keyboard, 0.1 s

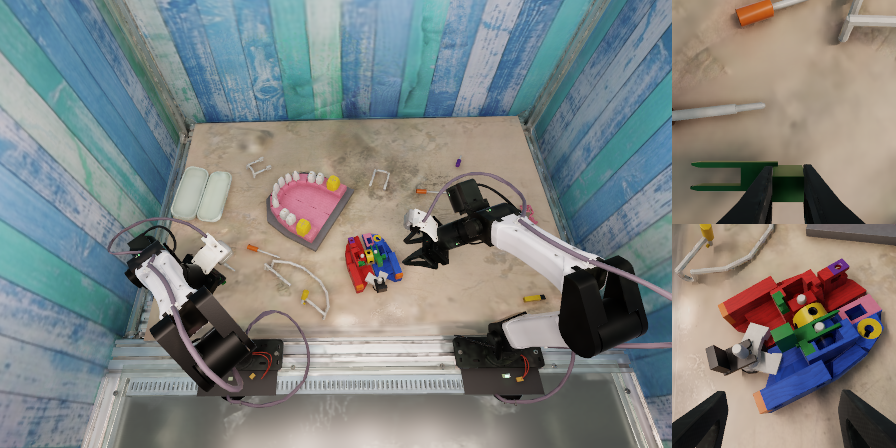R 158 813 395, -74 68 1, 17 17 97, 59. L -307 854 346, 30 89 34, 78 -2 -63, 17. Camera 924, -2 86 50, 100 2 0

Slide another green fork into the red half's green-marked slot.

R> d1 k2 e1 L> d11 r4 w6 e1 j1 x15
